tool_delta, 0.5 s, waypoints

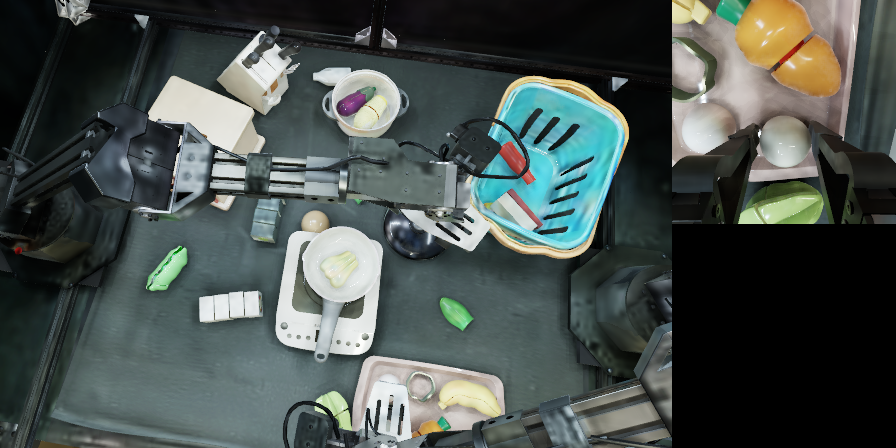R 70 695 -128, 3 100 1, -17 1 -99, 36. L 132 633 179, 13 98 15, -78 1 62, 45. Camera 714, 0 96 26, 100 0 0

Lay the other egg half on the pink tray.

R498501499499499500493 L499500498500500500499
